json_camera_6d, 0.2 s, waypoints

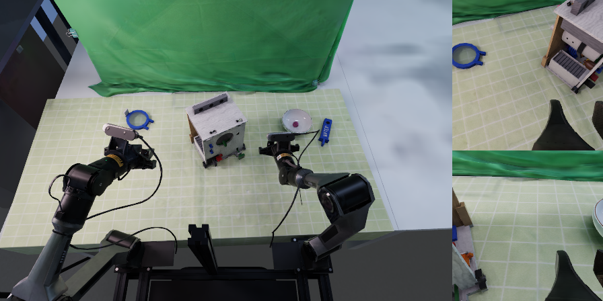R 183 -45 987, -8 -57 82, 100 -8 5, 27. L -232 0 740, 26 -26 93, 95 27 -19, 32. Camera 934, 0 -49 -87
{"right": {"position": [0.183, -0.045, 0.987], "rotation": [-0.036, -0.819, -0.573, 0.996, -0.077, 0.048], "gripper": 0.027}, "left": {"position": [-0.232, 0.000, 0.740], "rotation": [0.199, -0.927, -0.317, 0.946, 0.266, -0.187], "gripper": 0.032}}

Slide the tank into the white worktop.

{"right": {"position": [0.243, -0.044, 1.010], "rotation": [-0.012, -0.851, -0.525, 1.000, -0.020, 0.011], "gripper": 0.028}, "left": {"position": [-0.232, -0.001, 0.741], "rotation": [0.200, -0.927, -0.317, 0.946, 0.267, -0.185], "gripper": 0.032}}
